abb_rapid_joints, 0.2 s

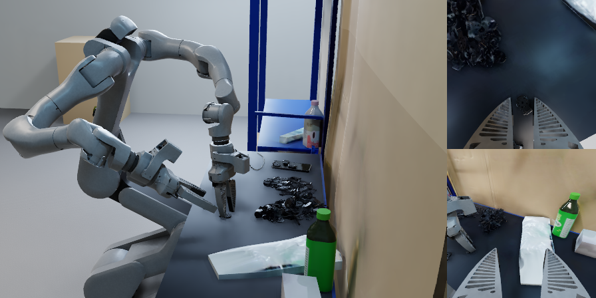R joints -123 -36 68 -121 34 -37 61, 359 -488 190, 74 35 -57, 42 -91 0, 93. L joints -17 -17 111 -60 -165 37 61, 392 -219 25, 9 -5 -99, -47 -88 1, 41. Camera 536 -1769 813, -9 93 -34, 99 10 0
T_ROB_R: MoveAbsJ [-122.7,-35.7,67.6,-120.9,33.9,-37.5,60.6], vmax, fine, tool0;
T_ROB_R: g_MoveTo 92.6;
T_ROB_L: MoveAbsJ [-17.3,-17.2,110.8,-59.8,-165.4,36.5,61.5], vmax, fine, tool0;
T_ROB_L: g_MoveTo 41.5;

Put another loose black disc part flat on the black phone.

T_ROB_R: g_MoveTo 94.1;
T_ROB_L: MoveAbsJ [-16.7,-17.7,111.2,-58.9,-165.1,36.7,61.1], vmax, fine, tool0;
T_ROB_L: g_MoveTo 42.6;
